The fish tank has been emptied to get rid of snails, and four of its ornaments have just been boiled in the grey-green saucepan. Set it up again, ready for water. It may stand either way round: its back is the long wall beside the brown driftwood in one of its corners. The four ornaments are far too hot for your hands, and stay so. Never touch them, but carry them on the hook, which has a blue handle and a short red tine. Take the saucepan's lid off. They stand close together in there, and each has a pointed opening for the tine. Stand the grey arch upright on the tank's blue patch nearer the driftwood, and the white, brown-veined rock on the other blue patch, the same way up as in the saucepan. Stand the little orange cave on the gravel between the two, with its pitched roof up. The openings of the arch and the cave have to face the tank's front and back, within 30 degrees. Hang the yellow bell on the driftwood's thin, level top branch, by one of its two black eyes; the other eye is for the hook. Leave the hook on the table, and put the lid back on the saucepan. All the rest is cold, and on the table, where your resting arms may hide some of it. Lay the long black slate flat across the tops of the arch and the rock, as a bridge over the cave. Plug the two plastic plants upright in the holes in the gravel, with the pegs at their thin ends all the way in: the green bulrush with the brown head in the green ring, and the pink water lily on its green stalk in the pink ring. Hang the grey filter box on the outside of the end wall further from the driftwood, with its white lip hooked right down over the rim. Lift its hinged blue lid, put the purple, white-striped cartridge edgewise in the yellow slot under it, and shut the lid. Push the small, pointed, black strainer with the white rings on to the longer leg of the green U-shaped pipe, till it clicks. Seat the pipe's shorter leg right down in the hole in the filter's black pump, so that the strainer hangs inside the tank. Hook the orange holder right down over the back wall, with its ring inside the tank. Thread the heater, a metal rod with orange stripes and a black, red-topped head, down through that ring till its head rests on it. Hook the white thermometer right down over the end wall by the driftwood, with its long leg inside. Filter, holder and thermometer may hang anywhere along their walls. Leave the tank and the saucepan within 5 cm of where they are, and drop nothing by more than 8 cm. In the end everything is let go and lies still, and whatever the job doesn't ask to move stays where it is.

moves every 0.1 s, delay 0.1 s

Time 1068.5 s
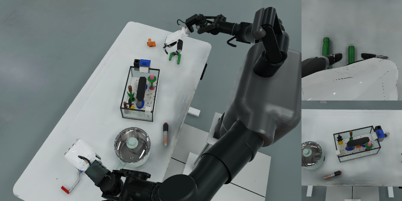C560 R527742473490587451402500521034e614684457 L440701312489590542423466554047e519631261

R499507497e499495504
R499501503
R499502501
R498503500
R498504499
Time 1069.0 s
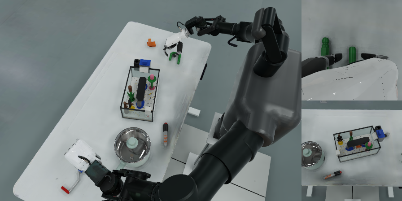C560 R527745472490587451402500521034e614683457 L440701312489590542423466554047e519631261

R498504498
R498504498
R498503498
R498502497
R498502498
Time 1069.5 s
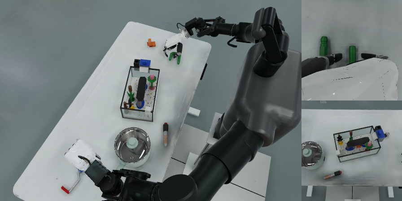C560 R527747472490587451402500521034e614684457 L440701312489590542423466554047e519631261

R498502498
R498502498
R498502498e499497502
R498502498e499497503
R498500502
